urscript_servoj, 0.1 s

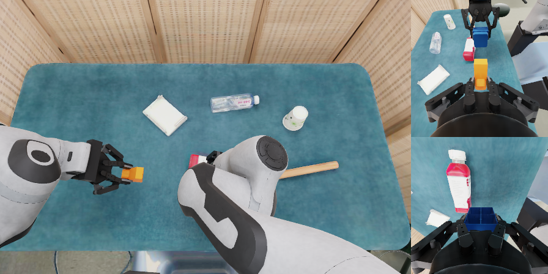R joints 20 1 10 -148 45 153 35, 393 8 134, 0 37 -93, -100 0 0, 61. L joints 6 -8 8 -152 -46 126 92, 390 228 171, 3 -61 -79, -100 -2 -3, 28. Camera 253 2 870, 35 2 -94, 7 -100 1
servoj([0.3574, 0.0161, 0.1679, -2.5870, 0.7844, 2.6734, 0.6152]) # right
rq_move(72) # right
servoj([0.1065, -0.1336, 0.1380, -2.6496, -0.8065, 2.1950, 1.6129]) # left
rq_move(171) # left

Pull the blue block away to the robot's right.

servoj([0.3115, -0.1386, 0.1383, -2.7144, 0.6367, 2.6194, 0.6869]) # right
rq_move(192) # right
servoj([0.1239, 0.0209, 0.1634, -2.5602, -0.8454, 2.1519, 1.6972]) # left
rq_move(255) # left
